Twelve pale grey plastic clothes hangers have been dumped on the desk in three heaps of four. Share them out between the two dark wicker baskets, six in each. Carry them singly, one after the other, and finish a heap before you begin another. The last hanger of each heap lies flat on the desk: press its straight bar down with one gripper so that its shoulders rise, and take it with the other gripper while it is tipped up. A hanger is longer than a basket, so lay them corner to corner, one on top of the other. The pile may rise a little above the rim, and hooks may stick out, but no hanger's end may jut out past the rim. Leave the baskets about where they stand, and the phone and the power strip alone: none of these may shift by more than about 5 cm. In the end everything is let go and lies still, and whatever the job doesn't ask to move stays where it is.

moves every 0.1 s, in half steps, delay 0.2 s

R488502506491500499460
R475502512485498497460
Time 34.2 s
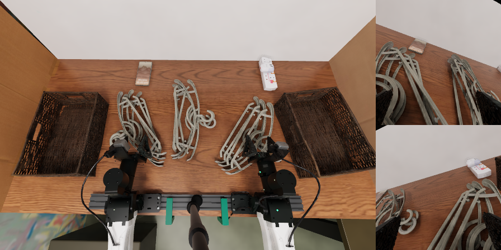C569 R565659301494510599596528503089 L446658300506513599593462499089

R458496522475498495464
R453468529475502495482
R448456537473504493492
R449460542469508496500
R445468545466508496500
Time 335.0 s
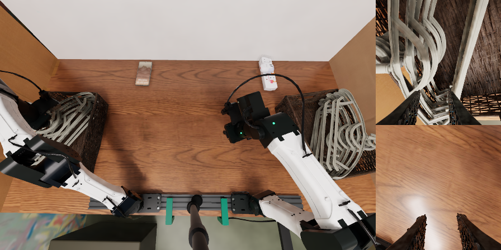C569 R537658305476593529590510542031 L355654310477597507586524456031

L559374475520502506500
L548404487518502505500
L540426491517502504500
L528448498514502505500
L519460504512502504500
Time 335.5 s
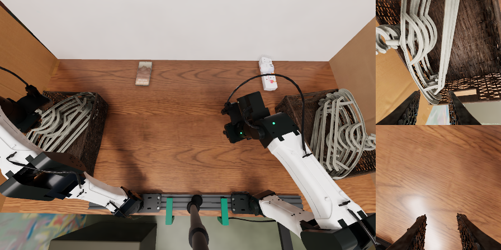C569 R537658305476593529590510542031 L364636304474596512586529457031

L515468506510502502500
L514472507510502502500
L513474506510500502500
L513476506509500504500
L511476505508500503500
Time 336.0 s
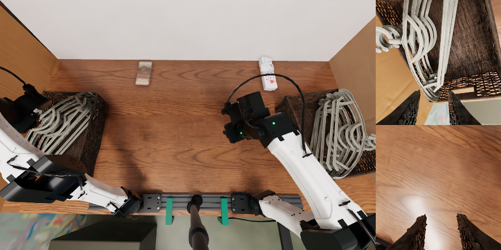C569 R537658305476593529590510542031 L366633303474596514586530458031

L509482504506502502500
L505490503
hold
hold
hold
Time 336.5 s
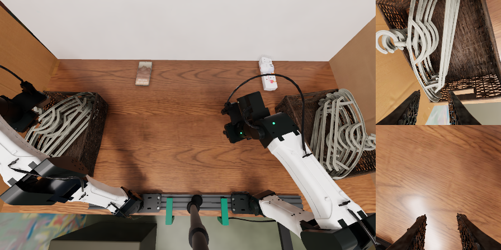C569 R537658305476593529590510542031 L367630304473595518585532459031

hold
hold
hold
hold
hold
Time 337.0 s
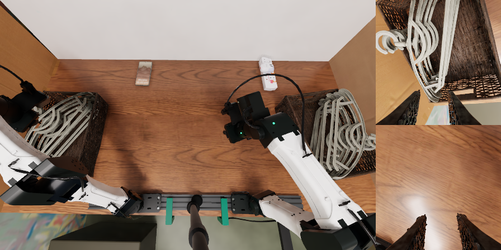C569 R537658305476593529590510542031 L368630304473595518585532458031

hold
hold
hold
hold
hold
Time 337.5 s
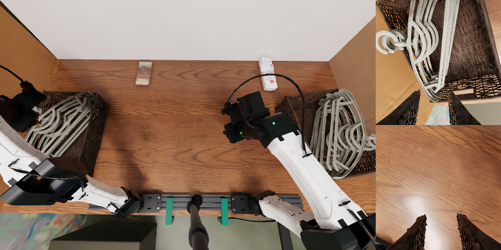C569 R537658305476593529590510542031 L368630304473595518585532458031

hold
hold
hold
hold
hold
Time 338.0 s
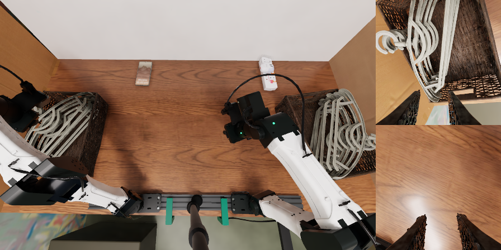C569 R537658305476593529590510542031 L368630304473595518585532458031

done
